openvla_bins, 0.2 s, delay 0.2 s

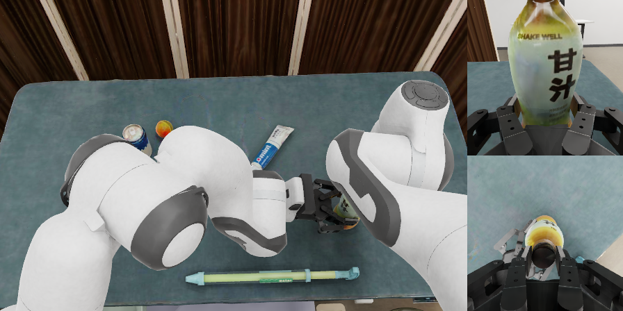R 294 62 904, 2 47 88, 66 65 -37, 29. L 292 131 1026, 97 9 21, 2 88 -48, 59. Camera 1052, -1 -49 -87

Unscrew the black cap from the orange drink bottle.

128 128 127 127 128 128 0 128 128 128 128 128 128 59
